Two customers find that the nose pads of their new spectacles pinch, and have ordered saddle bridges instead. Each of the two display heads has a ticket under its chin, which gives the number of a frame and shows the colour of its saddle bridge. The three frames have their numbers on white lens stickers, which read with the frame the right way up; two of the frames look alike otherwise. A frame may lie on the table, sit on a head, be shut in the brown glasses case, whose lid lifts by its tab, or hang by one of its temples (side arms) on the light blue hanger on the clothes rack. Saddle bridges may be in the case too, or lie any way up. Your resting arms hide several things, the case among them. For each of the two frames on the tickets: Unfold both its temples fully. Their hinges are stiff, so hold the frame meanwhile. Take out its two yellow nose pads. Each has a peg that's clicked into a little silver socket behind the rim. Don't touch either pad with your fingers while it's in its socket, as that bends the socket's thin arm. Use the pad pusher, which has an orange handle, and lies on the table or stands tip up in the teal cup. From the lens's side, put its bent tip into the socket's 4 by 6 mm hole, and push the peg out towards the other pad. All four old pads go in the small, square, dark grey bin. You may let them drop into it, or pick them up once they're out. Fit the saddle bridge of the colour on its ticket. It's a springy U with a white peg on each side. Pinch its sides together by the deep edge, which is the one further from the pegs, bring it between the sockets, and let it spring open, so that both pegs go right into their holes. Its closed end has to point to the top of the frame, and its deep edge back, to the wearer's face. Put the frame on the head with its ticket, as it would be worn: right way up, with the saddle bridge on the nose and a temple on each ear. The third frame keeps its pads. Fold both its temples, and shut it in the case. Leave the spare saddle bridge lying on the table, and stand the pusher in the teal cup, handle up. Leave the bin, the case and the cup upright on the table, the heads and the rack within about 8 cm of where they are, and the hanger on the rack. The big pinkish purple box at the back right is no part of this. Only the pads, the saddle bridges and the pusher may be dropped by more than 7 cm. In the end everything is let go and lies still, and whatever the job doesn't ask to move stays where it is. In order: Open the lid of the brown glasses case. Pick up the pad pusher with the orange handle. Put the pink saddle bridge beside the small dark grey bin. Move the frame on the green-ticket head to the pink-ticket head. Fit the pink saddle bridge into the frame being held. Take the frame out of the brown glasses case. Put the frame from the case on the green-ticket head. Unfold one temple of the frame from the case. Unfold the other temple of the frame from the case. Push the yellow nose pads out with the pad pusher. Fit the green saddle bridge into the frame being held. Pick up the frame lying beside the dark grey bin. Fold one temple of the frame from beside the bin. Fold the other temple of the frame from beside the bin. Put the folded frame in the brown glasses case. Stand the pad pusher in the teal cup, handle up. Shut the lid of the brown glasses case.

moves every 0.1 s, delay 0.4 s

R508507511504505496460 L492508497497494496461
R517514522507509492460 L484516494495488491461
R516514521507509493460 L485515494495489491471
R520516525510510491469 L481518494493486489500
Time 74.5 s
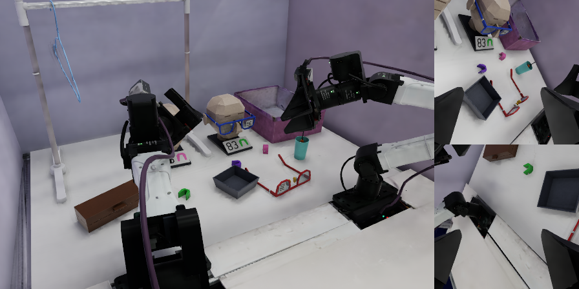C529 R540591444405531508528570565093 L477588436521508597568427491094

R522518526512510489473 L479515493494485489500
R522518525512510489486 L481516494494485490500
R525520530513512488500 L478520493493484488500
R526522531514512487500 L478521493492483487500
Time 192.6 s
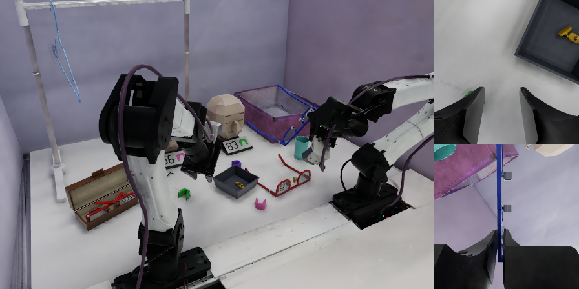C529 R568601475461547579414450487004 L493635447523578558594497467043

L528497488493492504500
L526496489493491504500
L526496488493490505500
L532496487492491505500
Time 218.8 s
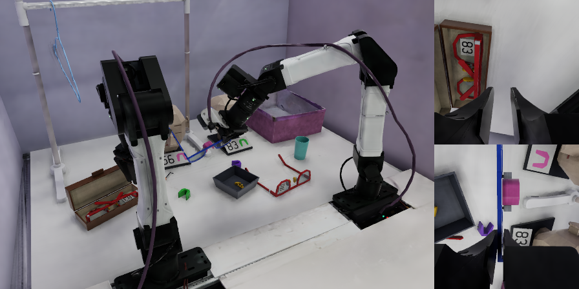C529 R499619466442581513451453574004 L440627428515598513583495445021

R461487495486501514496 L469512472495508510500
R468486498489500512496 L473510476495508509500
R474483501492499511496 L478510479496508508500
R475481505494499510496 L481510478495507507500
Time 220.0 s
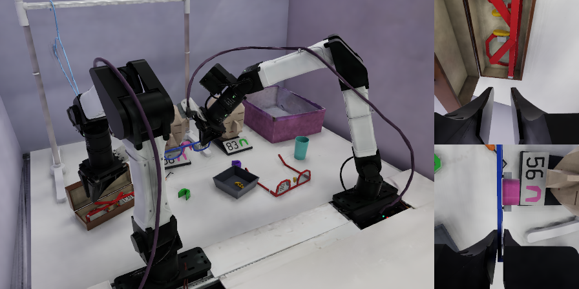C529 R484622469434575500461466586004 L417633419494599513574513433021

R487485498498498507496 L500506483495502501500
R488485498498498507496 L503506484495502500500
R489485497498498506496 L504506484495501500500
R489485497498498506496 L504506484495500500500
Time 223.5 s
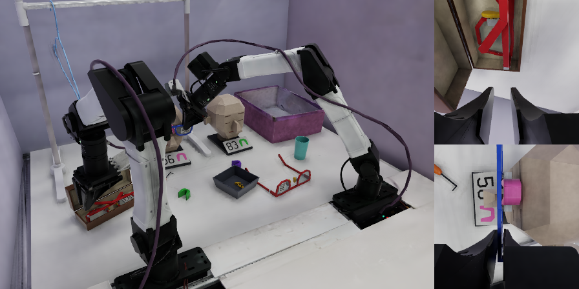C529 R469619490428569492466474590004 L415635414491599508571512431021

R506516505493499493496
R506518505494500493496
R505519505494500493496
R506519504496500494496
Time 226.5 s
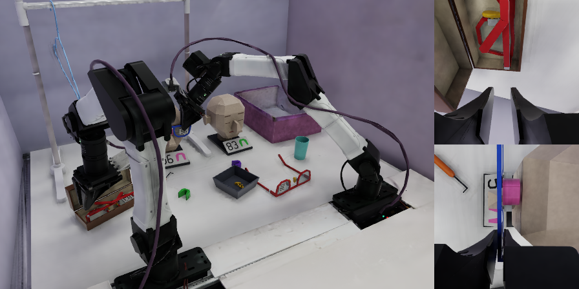C529 R467620491431570479461489592005 L415635414491599508571512431021

R505517504502503494496
R505517503502503494496
R505517504501503494496
R505517504501503494496
R505517503501503494496
R505517503502503495496
R505517503502503495496
R505517504502503495496
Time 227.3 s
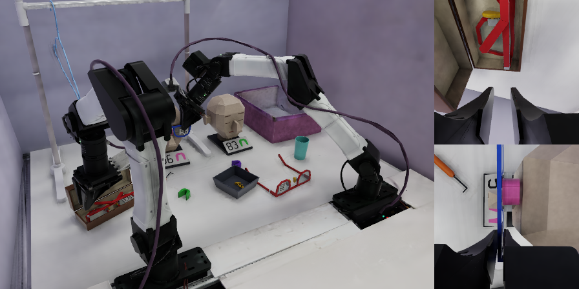C529 R467620491432570479461490592004 L415635414491599508571512431021

R503512503501502496496
R499494501
R498492500
R498492500
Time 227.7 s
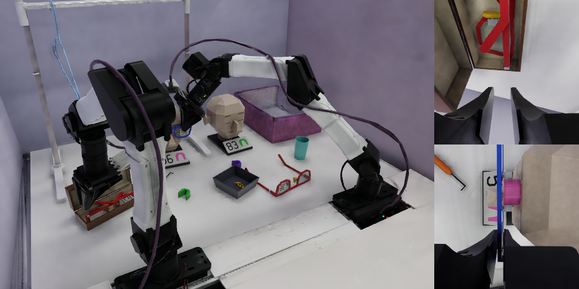C529 R469625492435574481463491592004 L415635414491599508571512431021

R498493500
R498492500
R498492500
R498493500
R498493500
R498493501
R498493500
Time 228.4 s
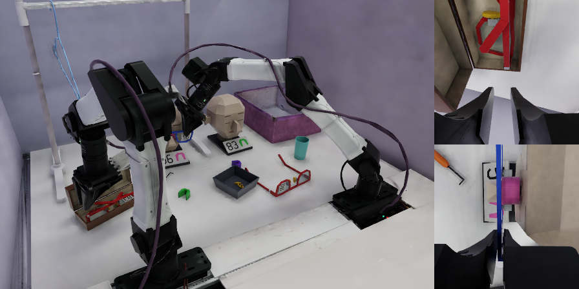C529 R469626492435574481463492592004 L415635414491599508571512431021

R499493500
R499494500
R499494500
R499494500
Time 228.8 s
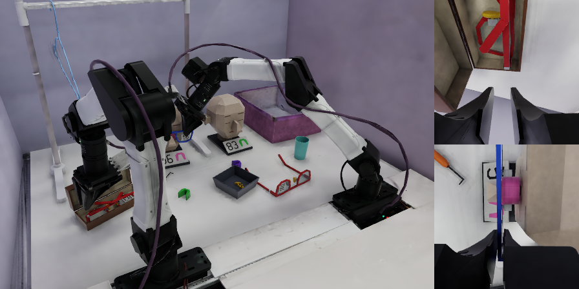C529 R469625492436574481463491592004 L415635414491599508571512431021

R499494500
R499494500
R499494500
R499494500
R499495500
R499495500
R499495500
R499495501
R499495500
R499495500
R499495500501500501514 L500506500
R499495500501500501510 L501512501499500499500
R499496500500500501509 L502518501499500498500
R501498495 L502523501498499497500
R501501494497498500500 L502525499498499497500
R501501494497498499500 L503526497498499497500
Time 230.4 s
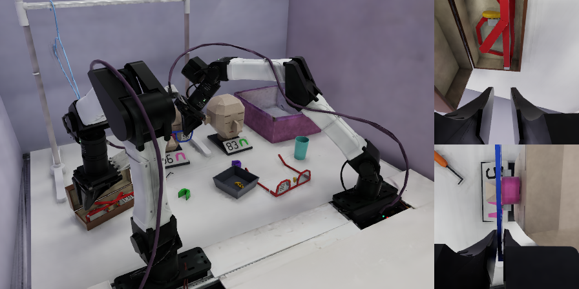C529 R468625494435574484464488593015 L415635414491599508571512431021

R501501494497498499500 L503523497
R501501494497499499500 L502521498
R501501495 L502519499
R501502497 L502518498
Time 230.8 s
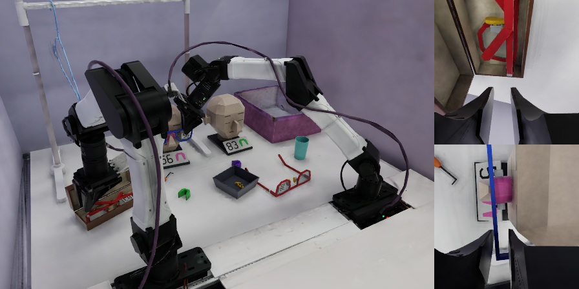C529 R468624494434574485465487593015 L414639415493599508571511431021

R501502498 L503518497
R501503499 L503518497
R501506499 L504519496
R501507499 L505519495
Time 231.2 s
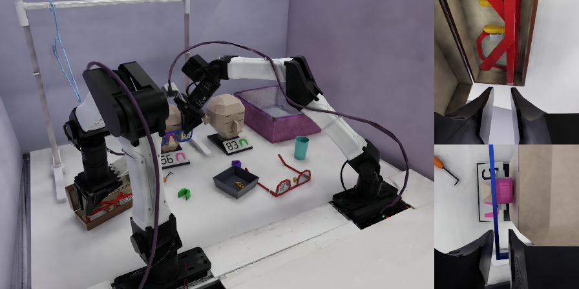C529 R469624493435574483464489593015 L414641416493599508571511431021

R501507499 L505518495
R501506500 L505518495
R501506501 L505518495
R501506501 L505518495
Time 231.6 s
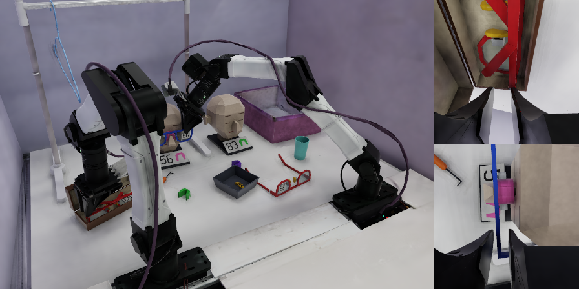C529 R468623493434573483464489593015 L414642416493599508571511431021

R501506500 L505518495
R500506500 L505518495
R500506500 L505518495
R500506500 L505518495
R500506500 L505518495
R501506500 L505518495
R501505501 L505518495
R501504501 L505518495
L505518495
L505518495
L505518495
L505518495
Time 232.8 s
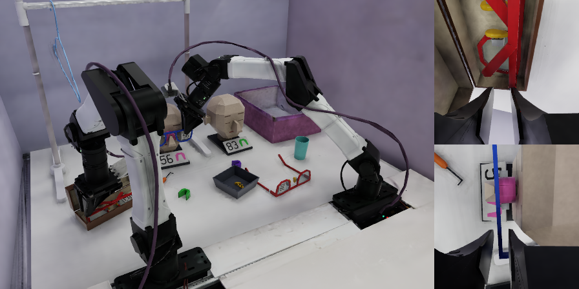C529 R469624493435574482464490593015 L414642416493599508571511431021

L506508494
L507498493
L507498492
L508498492
L506499494
L505500495
L504503496
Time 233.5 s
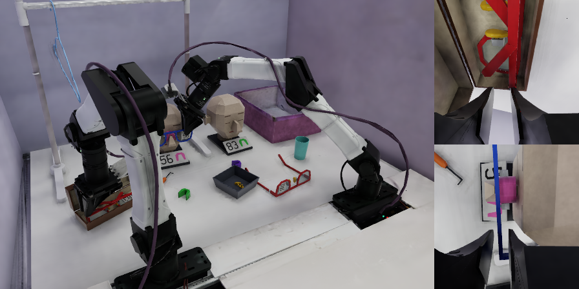C529 R469624493435574482464490593015 L414642416493599508571511431021

L504506496
L504508496
L504510496
L504510495
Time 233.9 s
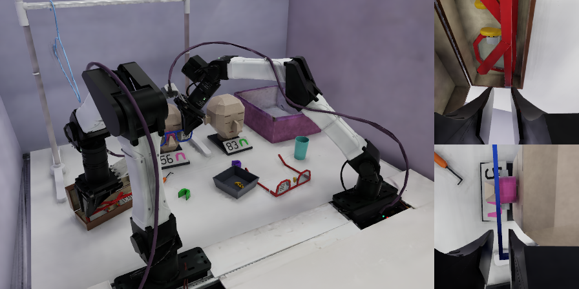C529 R469624493435574482464490593015 L414642415493600507571510431021

L504509496
L504509496
L505509496
L504509495
L505509495
L504507495
L502504498
L500502500
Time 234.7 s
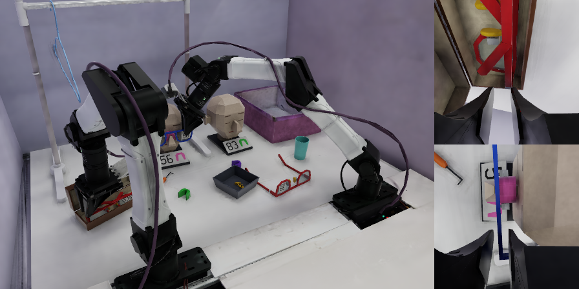C529 R469624493435574482464490593015 L414642415493599508571510431021

hold
hold
hold
L501501499
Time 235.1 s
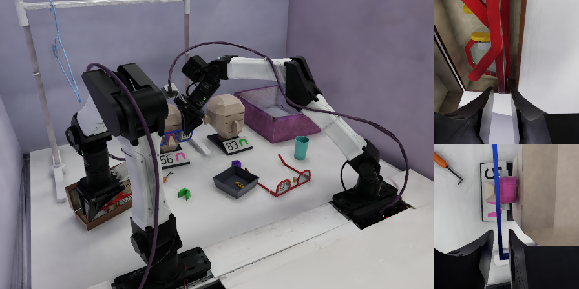C529 R469624493435574482464490593015 L415644414494600507572509431021

L501501499
L501501499
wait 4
L500501500
L498502501
L498504502
L498505502
L498505502
L499505501
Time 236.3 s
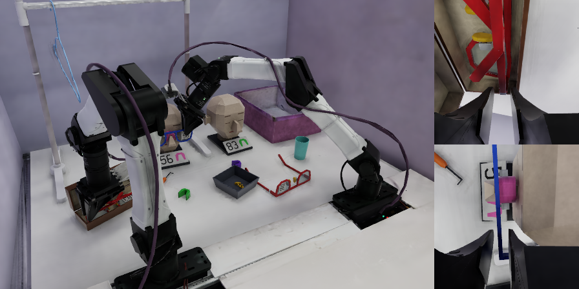C529 R469624493435574483464490593015 L415644414494600507572509431021

L499504501
L499502501
hold
hold
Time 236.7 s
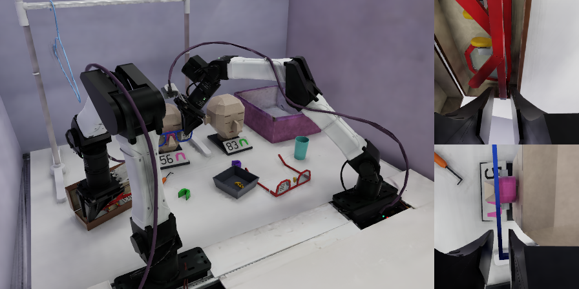C529 R469624493435574483464490593015 L415646415495600506572508431021

L499500501500500500480
L499500501501500500480
L499500501501500500488
L499500501501500500491
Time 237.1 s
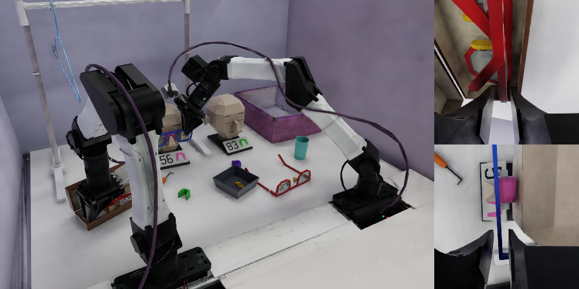C529 R469624493435574483464490593015 L415647415494600507572509431021

L499500501501500500491
L499500501501500500491
hold
hold
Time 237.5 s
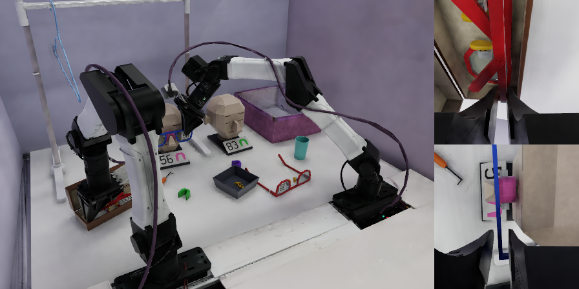C529 R469624493435574483464490593015 L415647415495600506572508431010

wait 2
R507489501
R515478502
R523467502
R530456502501499501500
R529457492508498502500
R526465481514497503500
R517483473521498503500
R502492470526497506500
R491497471530497508500
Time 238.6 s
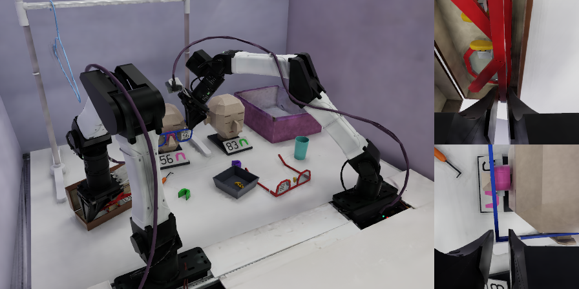C529 R475617496434574485466488593015 L415647415495600506572508431010

R489499476531498509500
R490496482532500510500
R491492485533500511500
R490488484533501512500
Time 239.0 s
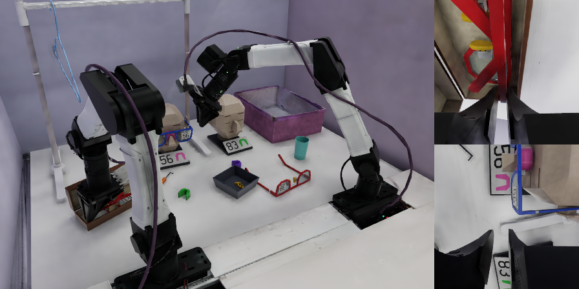C529 R482616485435576496462473588015 L415647415495600506572508431010

R491487483533501512500
R491487482533501512500
R493488483532501512500
R494487483532502512500
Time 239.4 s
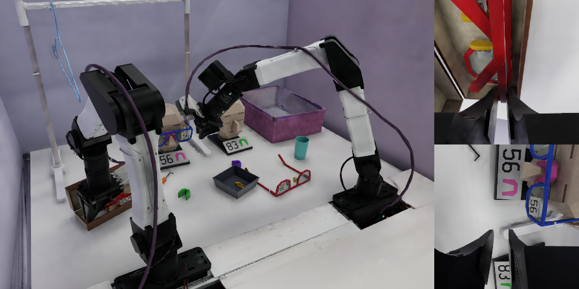C529 R482621477432572513460449576015 L415647415495600506572508431010

R495486482532502512500
R496484481532502512500 L499486500
R496486480532502512500 L500472500
R497490480532503511500 L501457500
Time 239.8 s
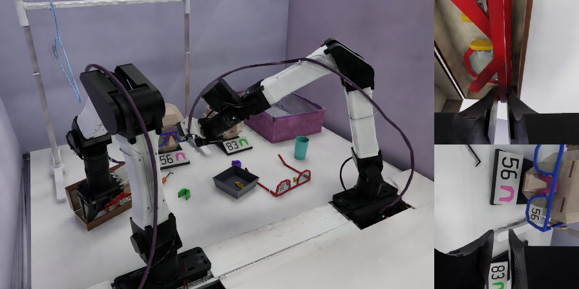C529 R481624469428562529461428557015 L415647415495600506572508431010

R499497480531504510500 L500444502
R501502481529504508500 L511443508503499500491
R503502482527504507500 L525451511502497497491
R503497487523504507500 L532464509501496495491
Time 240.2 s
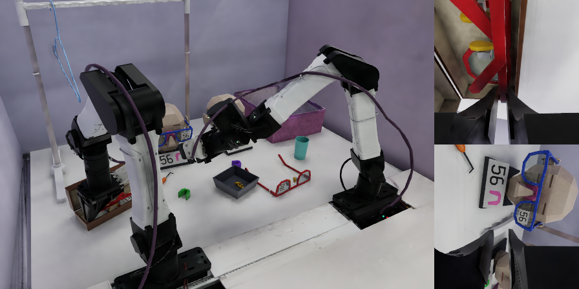C529 R479621461421545542468411533015 L416645414497600504572506431010

R499495492520504508500 L540474512500496493491
R497496495517503507500 L542477513501494493491
R495499496516503505500 L544477517502493493491
R496500496512502504500 L534478515503493494491
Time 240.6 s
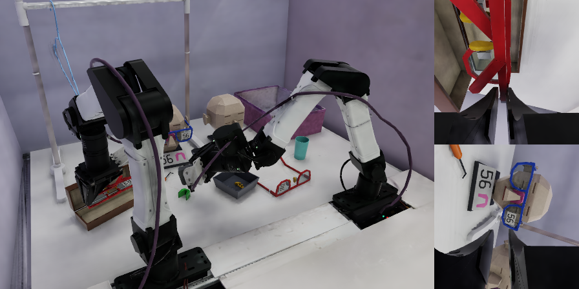C529 R479624454419529551471405509015 L420632417497600506573506432010

R497497495508502504500 L534478515504492494491
R497493495504501504500 L535478515504492494491
R498492495502501504500 L541479518504493493491
R498495495501501503500 L536480517504494494491
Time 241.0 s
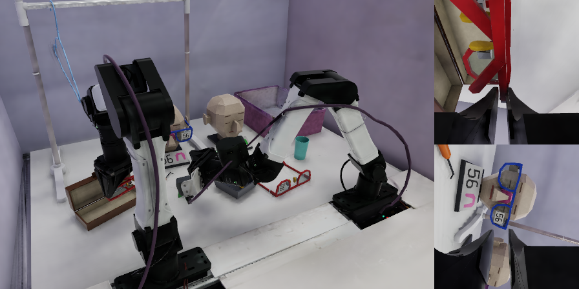C529 R477625454419518555475403495015 L432630421505600504575499434010

R499498495 L531481515504494494491
R499498495 L526482513504494495491
R499500496 L524483513503495495491
R500502498 L522484513503496496491
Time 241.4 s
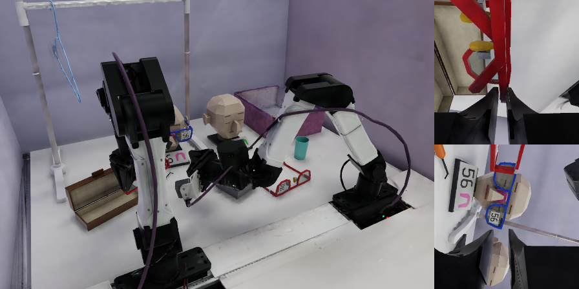C529 R477623454418515556477403492015 L443627425511599504578494438010

R501503500 L518485512503496496491
R501502501 L515487510503497497491
L513489509502497497491
L512489509502498497491
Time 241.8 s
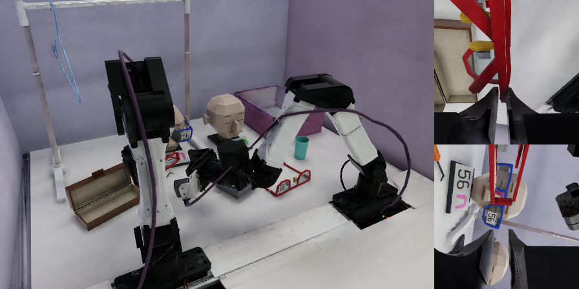C529 R476622453418513556479403491015 L449625427515599505580491441010

L512489510503499498491
L512489510503499498491
L510490509503499498491
L507490508503499498491
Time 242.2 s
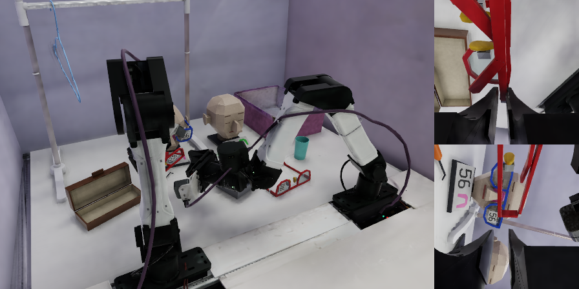C529 R477623453419513557478403491015 L453624428517598506582489444010

L504490508503500499491
L503490507503500499491
L502490507503501499491
L502491507503501499491
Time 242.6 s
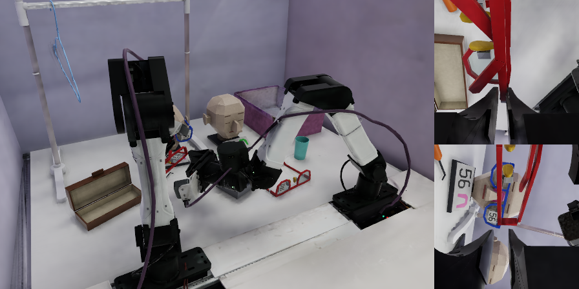C529 R477623453419513557478403491015 L455624429518598506582488445010

L502492506503501500491
L502495503
L502498501
hold
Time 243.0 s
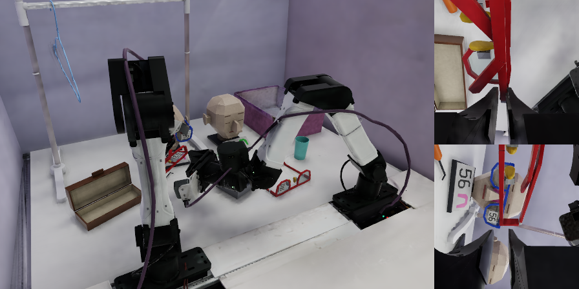C529 R477623453419513557478403491015 L455623430518598507583488445010

hold
hold
R499499499
R499497499499500501500
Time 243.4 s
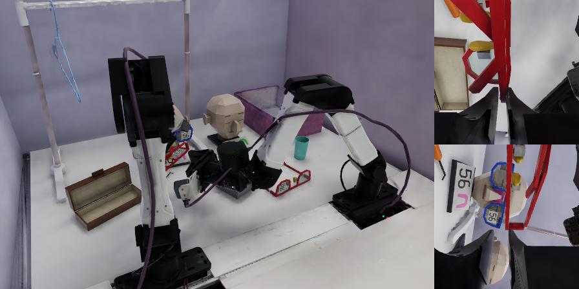C529 R477623453419513557478403491015 L456622431519598508582489444010

R498495498498501502500
R498493498497501503500
R498493498497501503500
R498493498497501502500
R494494501498501502500
R490494504
R487494507
R485498510
R486504511
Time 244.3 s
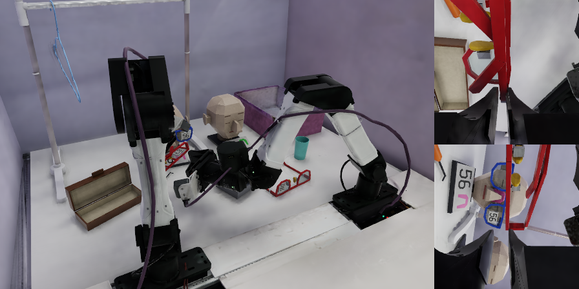C529 R476623453419513557479403492015 L456622431519598508582489444010

R487508512
R489507510
R489507510 L501499498
R488507510 L502500497
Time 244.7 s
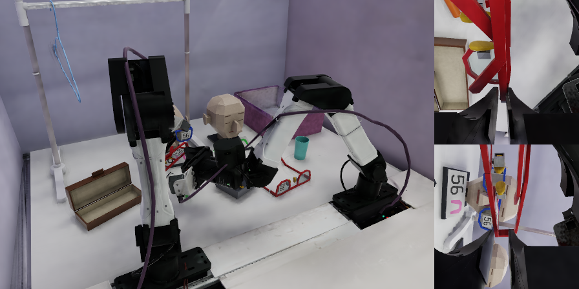C529 R473620453418511557483402493015 L456622431519598508582489445010

R488507511 L502500496
R488507510 L503500496
R491506508 L503500496
R493504506 L501500498
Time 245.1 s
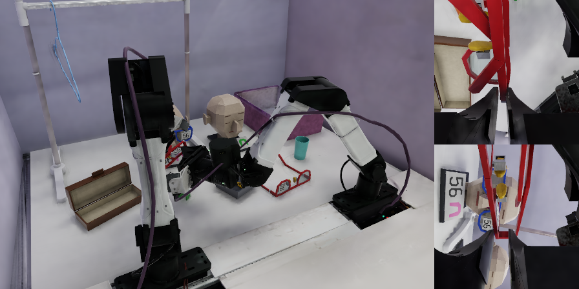C529 R471620455419510558483402494015 L455622432517598510583491445010

R496503503
R496503502 L498502502
R496502502 L497502502
R496502502 L497502502
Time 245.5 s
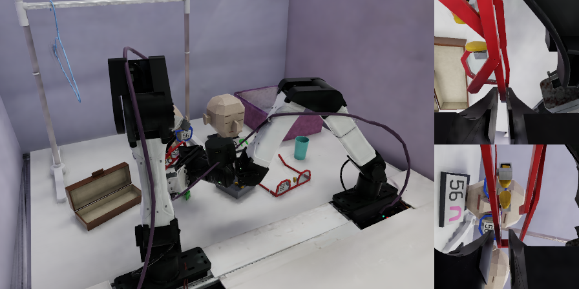C529 R469621457419511558482402494015 L457621430519598508582488444010

R497502502 L498502501
R498503501 L498502501
R500503501 L498502501
R500502502 L498502501
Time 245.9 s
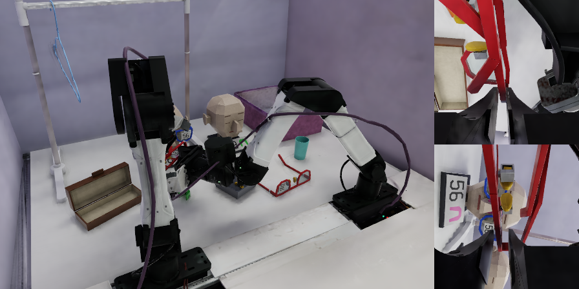C529 R468622457419512557481402494015 L457621430520598508582488444010

L498501501
L498501500
L498501500
L499501500
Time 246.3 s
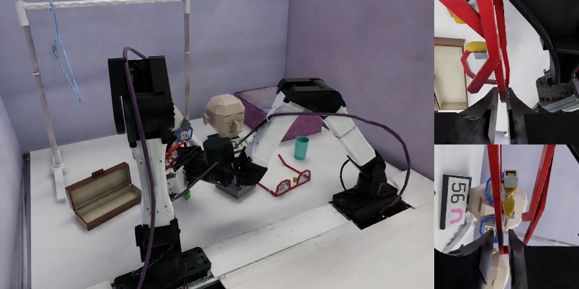C529 R468622457418513556480402493015 L457621431519598508582488444010

L499501499
hold
hold
hold
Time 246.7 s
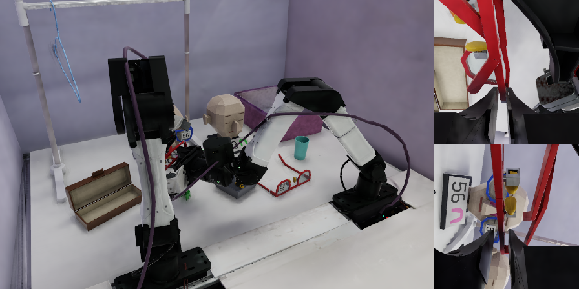C529 R468623458419513557480402494015 L456621431519598508582489444010

hold
R500499499500500501485
R500499499500500501485
R500499500500500501492
hold
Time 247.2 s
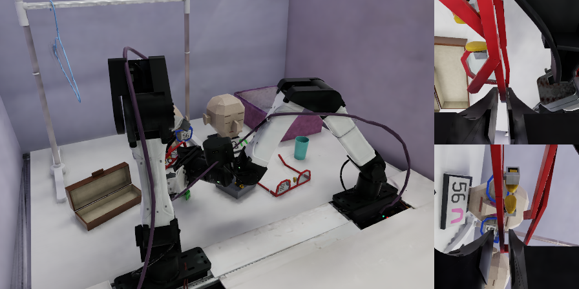C529 R468623458419513557480402494015 L456621431518598508582489444010

hold
hold
hold
hold
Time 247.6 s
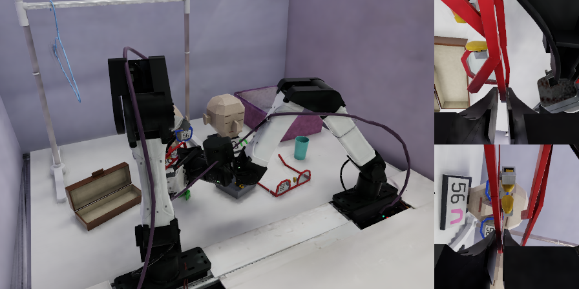C529 R468622458418512557481402494004 L456621431518598509582490444010

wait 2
L500500499499500499515
L500500499499500499515
L501500499499500499514
hold
R501498500
R501498500
R501498500
R501498500 L498487500
